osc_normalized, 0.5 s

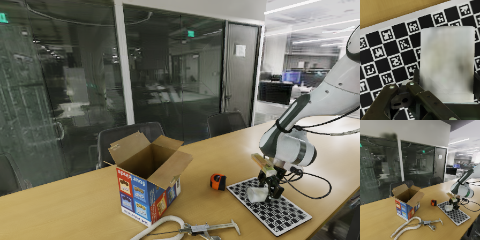R 521 -171 28, 11 28 -96, 94 -33 1, 67. Camera 62 431 608, 88 -38 -30, -40 -91 -3

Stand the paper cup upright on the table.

[-0.031, -0.086, -0.018, 0.000, 0.000, 0.000, -0.52]
